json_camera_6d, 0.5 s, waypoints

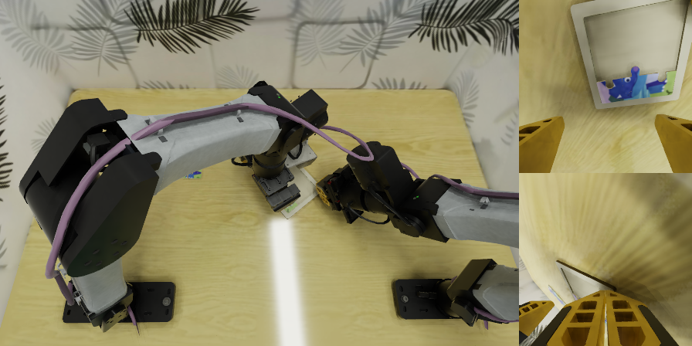R 135 35 652, -49 -5 87, 44 85 29, 0. L 13 18 629, -3 39 92, 53 78 -32, 90. Camera 633, 1 -37 -93
{"right": {"position": [0.135, 0.035, 0.652], "rotation": [0.757, -0.521, 0.394, 0.436, 0.852, 0.289], "gripper": 0.000}, "left": {"position": [0.013, 0.018, 0.629], "rotation": [0.845, -0.483, 0.228, 0.533, 0.785, -0.315], "gripper": 0.090}}

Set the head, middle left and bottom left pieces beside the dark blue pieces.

{"right": {"position": [0.135, 0.035, 0.652], "rotation": [0.757, -0.521, 0.394, 0.436, 0.852, 0.289], "gripper": 0.000}, "left": {"position": [0.039, 0.028, 0.636], "rotation": [0.778, -0.578, 0.244, 0.628, 0.725, -0.283], "gripper": 0.090}}
